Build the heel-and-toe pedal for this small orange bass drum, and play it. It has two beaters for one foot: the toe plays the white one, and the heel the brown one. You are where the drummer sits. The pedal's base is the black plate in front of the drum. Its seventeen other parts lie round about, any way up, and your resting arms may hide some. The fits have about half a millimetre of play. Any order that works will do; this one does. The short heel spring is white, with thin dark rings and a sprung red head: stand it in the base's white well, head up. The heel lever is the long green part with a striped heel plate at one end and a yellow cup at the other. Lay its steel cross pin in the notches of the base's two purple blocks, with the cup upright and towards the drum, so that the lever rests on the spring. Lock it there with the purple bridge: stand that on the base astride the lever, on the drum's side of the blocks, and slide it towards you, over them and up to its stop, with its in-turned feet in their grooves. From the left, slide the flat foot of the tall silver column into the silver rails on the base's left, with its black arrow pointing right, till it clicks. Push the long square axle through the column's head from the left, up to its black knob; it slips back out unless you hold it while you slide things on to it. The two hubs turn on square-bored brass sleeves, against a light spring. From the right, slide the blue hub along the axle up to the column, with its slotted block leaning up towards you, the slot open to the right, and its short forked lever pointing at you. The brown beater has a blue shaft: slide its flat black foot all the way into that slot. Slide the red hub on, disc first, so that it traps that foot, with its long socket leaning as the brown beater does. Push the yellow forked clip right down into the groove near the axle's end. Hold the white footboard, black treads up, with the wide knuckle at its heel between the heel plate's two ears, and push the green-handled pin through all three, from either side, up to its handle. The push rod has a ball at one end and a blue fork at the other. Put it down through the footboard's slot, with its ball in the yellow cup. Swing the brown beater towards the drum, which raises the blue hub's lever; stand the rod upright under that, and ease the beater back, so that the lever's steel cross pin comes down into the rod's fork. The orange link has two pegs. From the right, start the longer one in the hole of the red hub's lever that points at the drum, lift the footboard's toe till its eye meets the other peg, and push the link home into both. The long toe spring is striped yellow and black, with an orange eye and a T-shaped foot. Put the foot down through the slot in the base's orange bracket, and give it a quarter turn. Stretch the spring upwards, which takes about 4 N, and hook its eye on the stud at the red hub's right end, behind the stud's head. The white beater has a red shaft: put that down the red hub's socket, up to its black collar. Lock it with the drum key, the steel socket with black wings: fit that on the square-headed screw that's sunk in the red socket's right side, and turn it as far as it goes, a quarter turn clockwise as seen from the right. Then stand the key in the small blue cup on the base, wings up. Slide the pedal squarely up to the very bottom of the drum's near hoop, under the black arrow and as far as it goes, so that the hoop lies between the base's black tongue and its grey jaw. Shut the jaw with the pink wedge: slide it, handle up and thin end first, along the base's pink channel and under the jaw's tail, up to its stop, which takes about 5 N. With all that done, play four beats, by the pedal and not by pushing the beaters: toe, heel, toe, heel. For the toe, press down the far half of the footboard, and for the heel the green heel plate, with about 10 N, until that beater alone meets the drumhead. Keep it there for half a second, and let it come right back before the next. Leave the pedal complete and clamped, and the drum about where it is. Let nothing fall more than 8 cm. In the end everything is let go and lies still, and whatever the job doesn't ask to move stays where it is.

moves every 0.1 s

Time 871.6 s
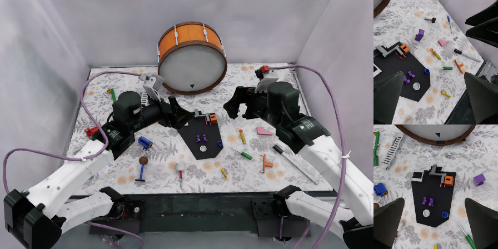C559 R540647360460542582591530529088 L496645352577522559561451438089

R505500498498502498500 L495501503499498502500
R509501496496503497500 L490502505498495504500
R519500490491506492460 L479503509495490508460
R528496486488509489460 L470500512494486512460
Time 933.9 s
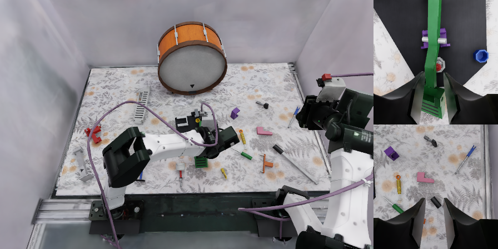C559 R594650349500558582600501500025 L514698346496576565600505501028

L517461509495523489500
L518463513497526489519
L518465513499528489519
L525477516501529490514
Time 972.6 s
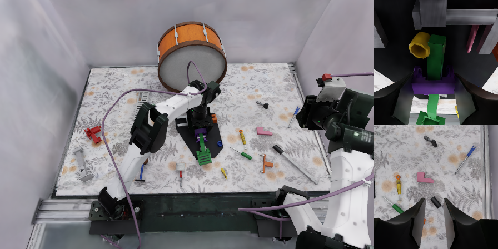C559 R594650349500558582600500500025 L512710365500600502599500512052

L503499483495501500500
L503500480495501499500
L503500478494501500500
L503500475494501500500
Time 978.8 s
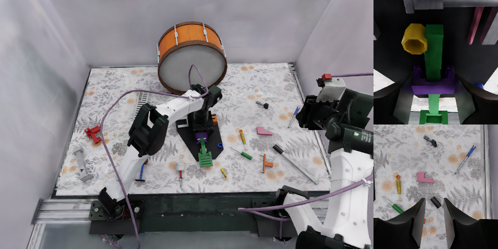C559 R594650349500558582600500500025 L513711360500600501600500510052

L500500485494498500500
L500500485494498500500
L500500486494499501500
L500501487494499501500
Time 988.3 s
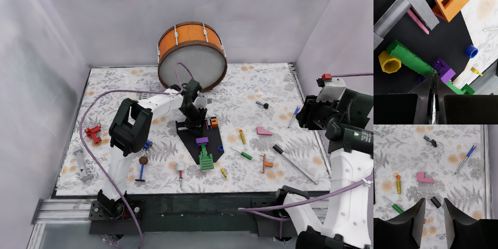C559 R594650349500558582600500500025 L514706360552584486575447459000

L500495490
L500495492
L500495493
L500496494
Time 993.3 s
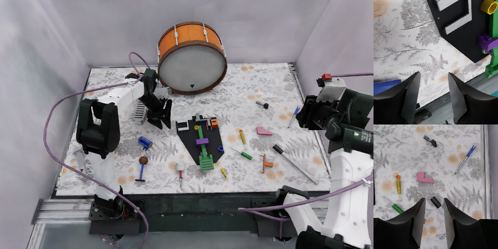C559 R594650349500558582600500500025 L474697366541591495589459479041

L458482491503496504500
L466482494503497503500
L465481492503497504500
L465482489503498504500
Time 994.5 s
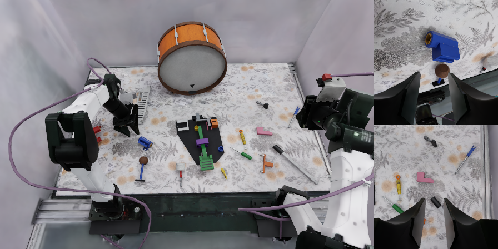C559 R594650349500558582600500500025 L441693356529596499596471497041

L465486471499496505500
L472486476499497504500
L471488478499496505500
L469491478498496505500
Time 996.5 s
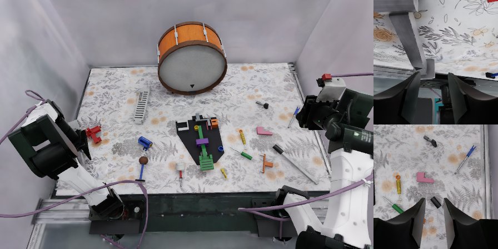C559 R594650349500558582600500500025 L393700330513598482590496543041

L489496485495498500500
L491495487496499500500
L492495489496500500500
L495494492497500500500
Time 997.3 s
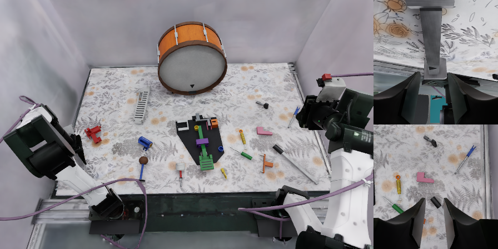C559 R594650349500558582600500500025 L388701326512597478588500547041

L498493494
L499493495
L500492496
L500492497
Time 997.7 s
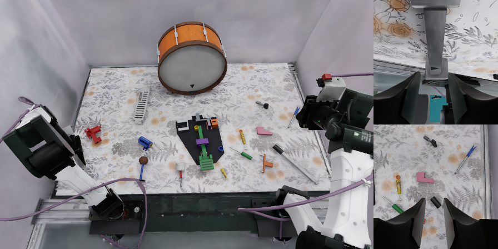C559 R594650349500558582600500500025 L388701325513597477588500548041

L500492497
L499493497
L498494499
L497496501
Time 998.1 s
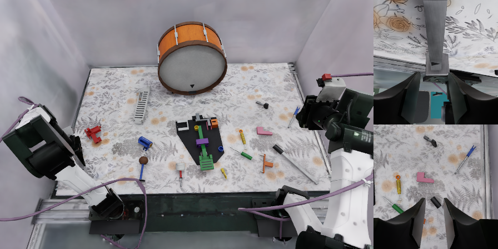C559 R594650349500558582600500500025 L388700324514596475588499547041

L498497502
L499499502
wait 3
L500501500
L500502500499500500500
L501505499
L502508498
L502508498
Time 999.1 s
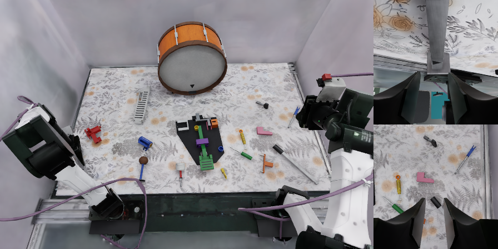C559 R594650349500558582600500500025 L387699324513596475588500547041

L503511498
L505514496
L506514496
L506515495499499499500
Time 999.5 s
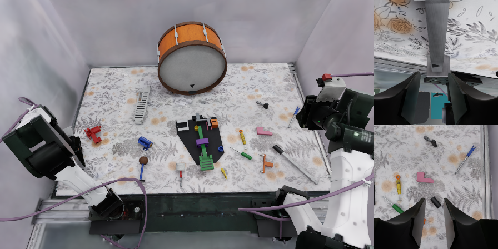C559 R594650349500558582600500500025 L388701324513596476588500547041

L505515496
L505514496
L505514496500499500500
L505515496
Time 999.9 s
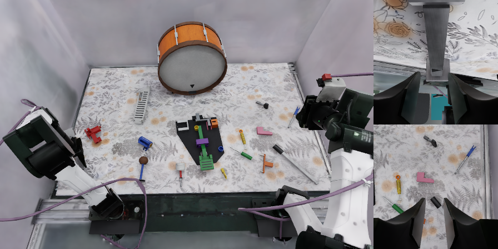C559 R594650349500558582600500500025 L388703323513596476588500547041

L505514496
L505514496
L505514497
L505513496
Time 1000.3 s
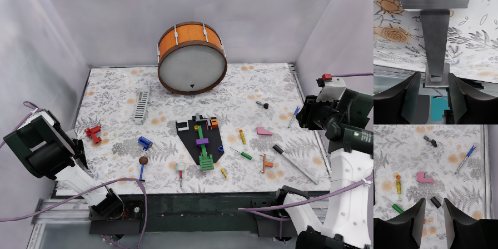C559 R594650349500558582600500500025 L389706323513596476588500547041

L506513496501499500500
L505514496
L505512496
L504510497
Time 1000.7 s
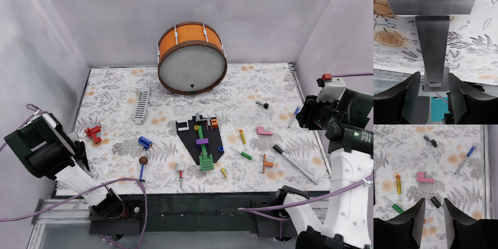C559 R594650349500558582600500500025 L390708322512596476588500547041

L504509498
L504508497
L504507497
L504505497
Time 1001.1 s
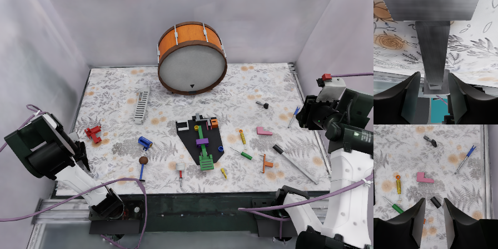C559 R594650349500558582600500500025 L389709322512596477588500547041

L504505497
L504505497
L505505497
L504504497
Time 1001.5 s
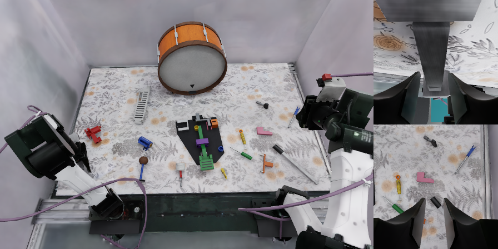C559 R594650349500558582600500500025 L390710321512596476588500547041

L502502499
hold
hold
hold
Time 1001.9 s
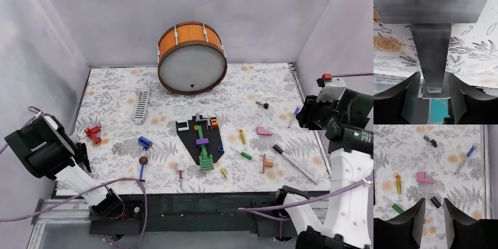C559 R594650349500558582600500500025 L390710321512596476588500547041

hold
hold
L500499500500500500460
L500499500500500500460
L500499500500500500472
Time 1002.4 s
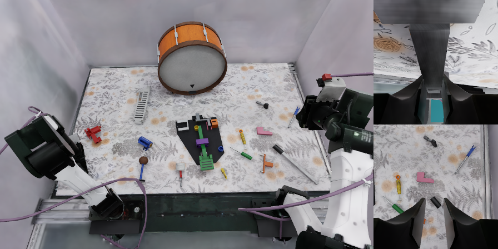C559 R594650349500558582600500500025 L390710321513596476588500547018

L500499500500500500482
L500499500500500501482
L500499500500500501482
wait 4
L500495500499500500490
L500491500
L500480500
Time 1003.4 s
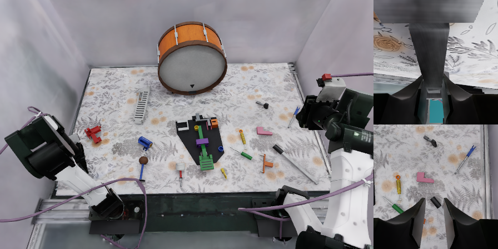C559 R594650349500558582600500500025 L391710321512596477588500548018

L500470501498501500490
L498462509500504504490
L496460518501506507490
L497461528503510512490
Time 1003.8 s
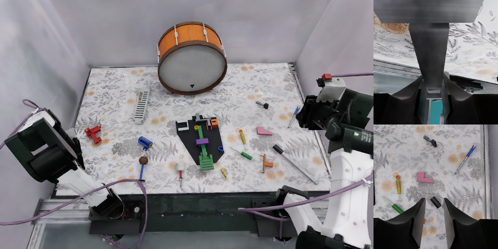C559 R594650349500558582600500500025 L390701324508597479589503546018

L499462537504513515490
L501463542506513518490
L501462545508513520490
L503469545510511521490
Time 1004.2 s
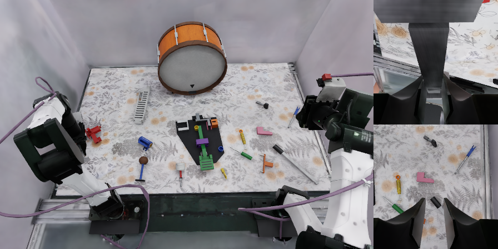C559 R594650349500558582600500500025 L392692336490599486594514532018

L504476546512510521490
L501484536510507516490
L501492540513506516490
L503497545515506516490
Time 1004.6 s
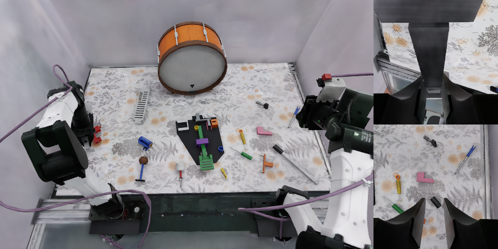C559 R594650349500558582600500500025 L397689345478597495594523524018

L502497543515505516490
L509499545517507515490
L512500545518506514490
L510499541517505513490
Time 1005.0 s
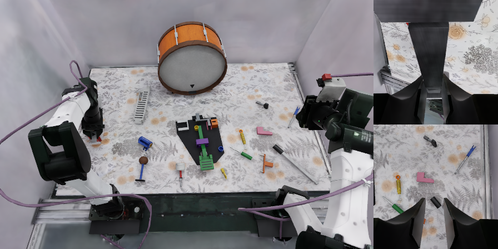C559 R594650349500558582600500500025 L402691354469595508594530519018

L514497545519505513490
L518495548522505513490
L517493545521505512490
L521491545523505511490
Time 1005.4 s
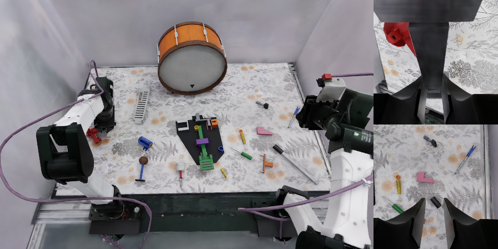C559 R594650349500558582600500500025 L410693363463590522593534515018

L523488546525504510490
L522487543525503509490
L526485543526503508490
L530483544527503507490
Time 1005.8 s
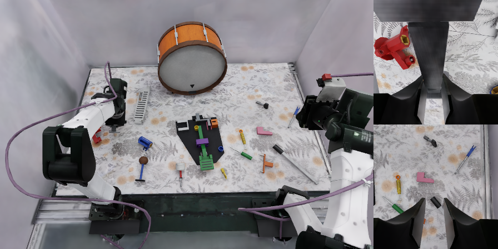C559 R594650349500558582600500500025 L419693370461584537592536514018

L530482541527502506490
L534479540528502504490
L536477538529502502490
L534475536528501501490
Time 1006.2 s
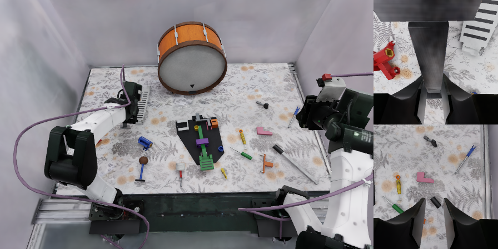C559 R594650349500558582600500500025 L429693374462578551592536513018

L538473534529501500490
L540472532530501498490
L540472529529501497490
L542475526529501495490
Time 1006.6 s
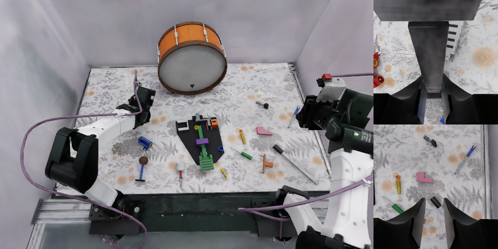C559 R594650349500558582600500500025 L443692378468568566594533512018

L544477526530500494490
L541479525529500493490
L542486523528500492490
L541492522527499490490
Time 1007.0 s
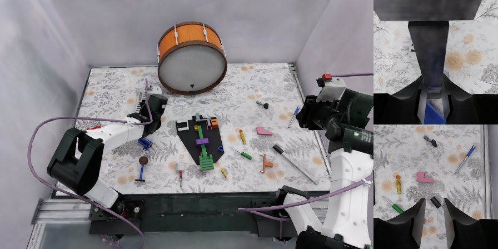C559 R594650349500558582600500500025 L455692379476558578596526511018

L542498520526499490490
L542504515525499489490
L541503511525499488490
L537498510524499487490
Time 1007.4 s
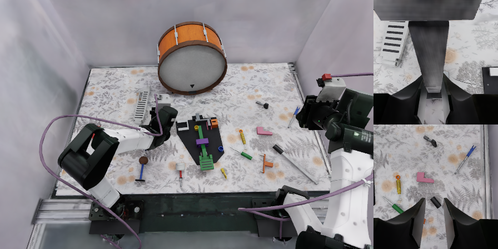C559 R594650349500558582600500500025 L466700378482550585598520509018

L528490513522497488490
L524485513521497488490
L521484510519497489490
L519487507517497489490
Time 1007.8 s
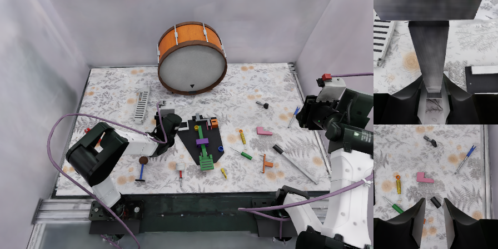C559 R594650349500558582600500500025 L472701377487542590599512509018

L517490505515497491490
L516490506514497491490
L514489506513497492490
L511487508512497492490
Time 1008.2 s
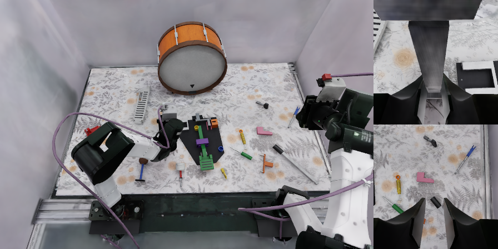C559 R594650349500558582600500500025 L475702376489538592599508508018

L510487507511497492490
L510489506511497493490
L511491504511497493490
L510491505510497494490
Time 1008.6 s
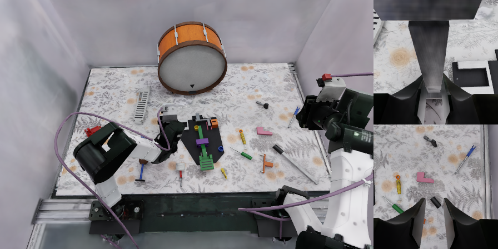C559 R594650349500558582600500500025 L477703375490536593600506508018

L507489506509497494490
L505487508509496494490
L505487508508497495490
L505487508508497495490
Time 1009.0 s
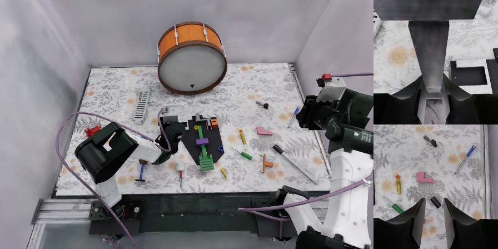C559 R594650349500558582600500500025 L477703375491535593600505508018

L505488508508497495490
L505488507508497495490
L505490506506498496490
L505490505505499496490
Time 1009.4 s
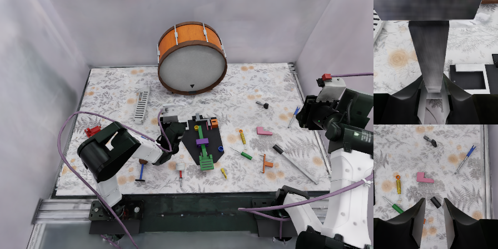C559 R594650349500558582600500500025 L477702376489532594599503511018

L504491505504500497490
L503494504503500498490
L503497502
L502499501
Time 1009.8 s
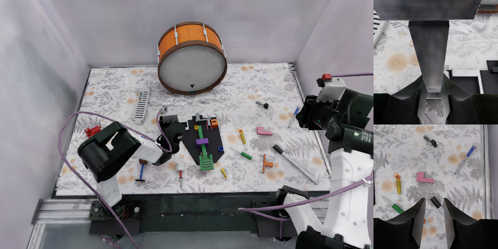C559 R594650349500558582600500500025 L478700377489528595599500512018

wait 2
L502503500
L503505500499502500490
L503507500
L504507501501503500490
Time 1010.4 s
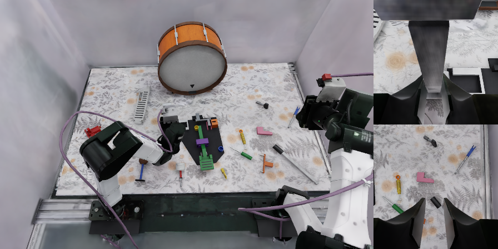C559 R594650349500558582600500500025 L478701377489529595599500512018

L504505501501503500490
L504505501501503500490
L502505499
L502504499
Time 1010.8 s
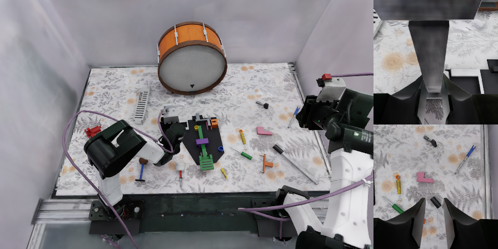C559 R594650349500558582600500500025 L479702377489527596599499511018

L501504498
L501504497
L501504497498503501490
L500504497498503501490
L500504497498503501490
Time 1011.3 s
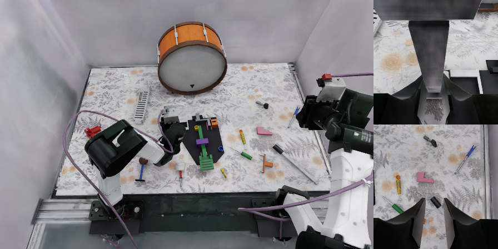C559 R594650349500558582600500500025 L479702377490527596599499511018

L500504497498502501490
L500504497
L500502498
L499502498
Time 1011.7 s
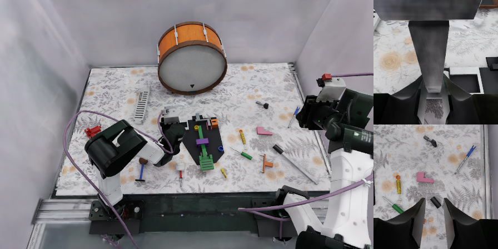C559 R594650349500558582600500500025 L479703377491528596600499509018

hold
hold
hold
hold
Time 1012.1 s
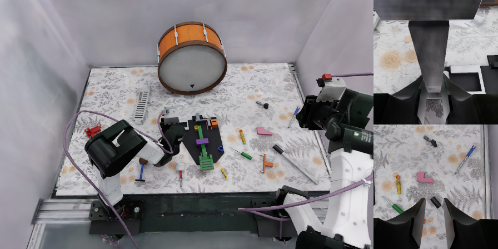C559 R594650349500558582600500500025 L479703377491529595600500509018

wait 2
L500500500
L499501500
L500501500
hold
L501501501
L503501501
L504501501
L506501501
L509500502
L511499502501500499490
L512499503
L514499504
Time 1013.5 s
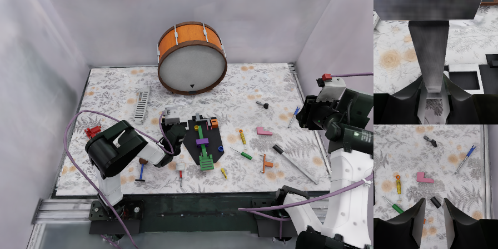C559 R594650349500558582600500500025 L480703376491528595600501509018

L516499505501501498490
L516499505501501497490
L517498505501502497490
L519498505501502496490
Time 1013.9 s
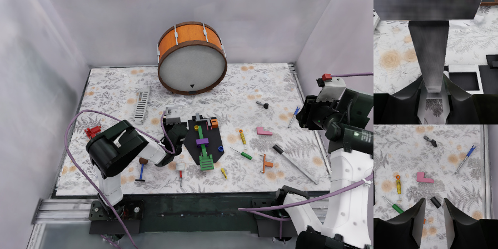C559 R594650349500558582600500500025 L480703376490528595599502510018

L518498505501502496490
L518498505501503495490
L518498505501503495490
L518498505501503495490
L517498505501503495490
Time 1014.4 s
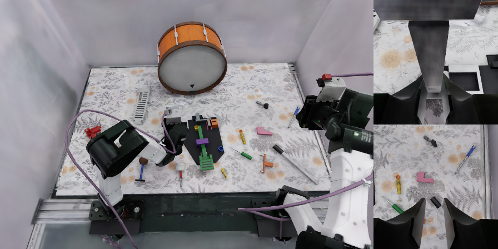C559 R594650349500558582600500500025 L480703376489529595599503511018

L517498505502503495490
L516498504502503495490
L514498503502503495490
L511498502501503495490
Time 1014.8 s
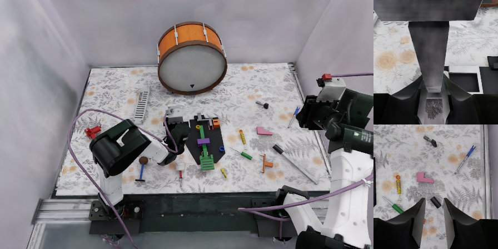C559 R594650349500558582600500500025 L482703377489528595599502511018

L509498501501502496490
L507498500501502497490
L506498500500502497490
L505497500
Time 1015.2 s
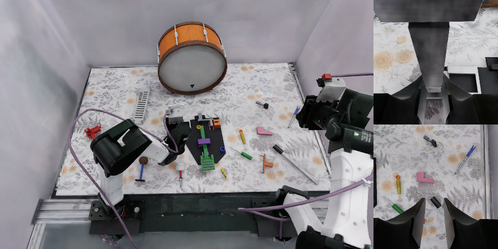C559 R594650349500558582600500500025 L483703378490528596599500510018

L504497500
L503497500
L502498500
L501498500
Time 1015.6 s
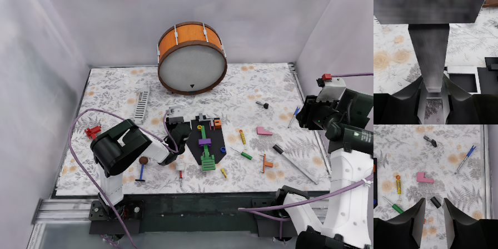C559 R594650349500558582600500500025 L484703378491528596600499509018

L500497500
L499498500
L499498500
L499498500
L501499500499501500490
L502500500
L504499500499502500490
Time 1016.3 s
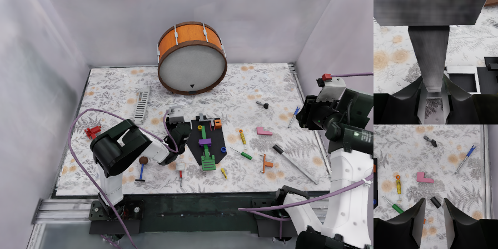C559 R594650349500558582600500500025 L485703378492529595600498508018

L506499500
L507499501499502500490
L509498501500503499490
L509498501500503499490
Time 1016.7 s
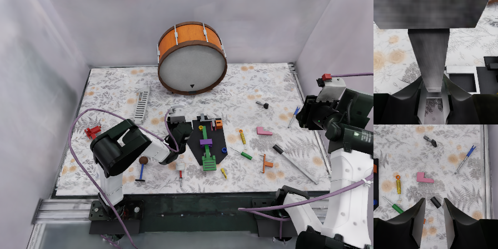C559 R594650349500558582600500500025 L486704378494530595600499506018

L509498501500503499490
L509497502
L510497502501503500490
L508497502
